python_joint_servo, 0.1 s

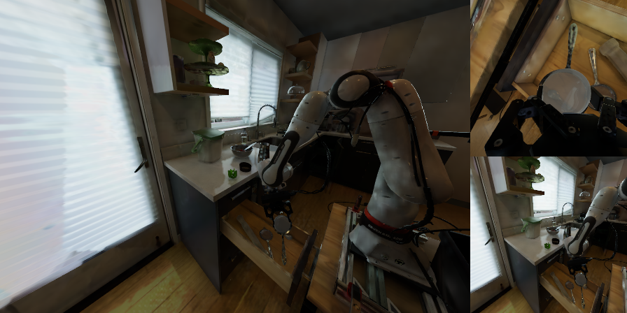R joints 4 26 6 -139 11 137 58, 332 91 -166, -48 10 -87, 77 53 -37, 76. Camera 159 659 413, 63 -69 -36, -74 -68 1
arm.servo_j([0.062, 0.447, 0.101, -2.432, 0.199, 2.395, 1.013])
arm.gripper.move(0.076)

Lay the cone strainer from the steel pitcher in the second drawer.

arm.servo_j([0.019, 0.531, 0.153, -2.436, 0.286, 2.448, 0.929])
arm.gripper.move(0.037)
